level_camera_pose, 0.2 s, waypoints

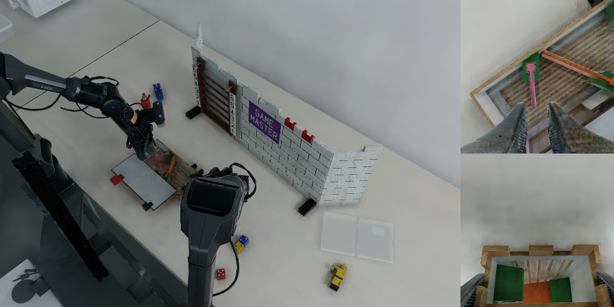R -106 979 625, -51 73 46, -68 0 -74, 84. L -232 931 737, 31 95 8, 22 1 -97, 19. Camera 1010, -1 79 61, 100 1 0
R473745406449573546432500426084 L442733434531595508522501403019

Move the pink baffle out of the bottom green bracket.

R473745406449574545433499426043 L443732435533594508522501403018
